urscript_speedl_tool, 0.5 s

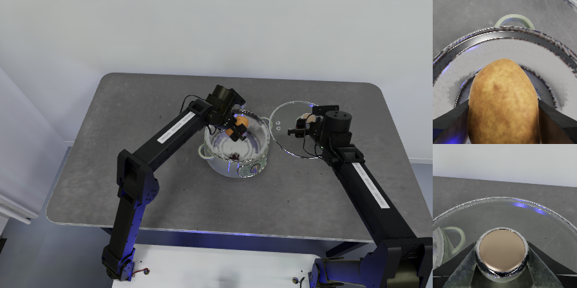R 297 662 521, -5 48 87, 100 0 6, 45. L 74 735 550, 50 79 36, 58 0 -81, 56. Camera 915, 0 84 54, 100 0 0

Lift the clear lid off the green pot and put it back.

speedl(in_tool([0.000, 0.000, 0.000, 0.00, 0.00, 0.00]), a=5) # right
rq_move(255) # right
speedl(in_tool([-0.058, 0.006, 0.176, 0.00, 0.00, 0.00]), a=5) # left
rq_move(207) # left
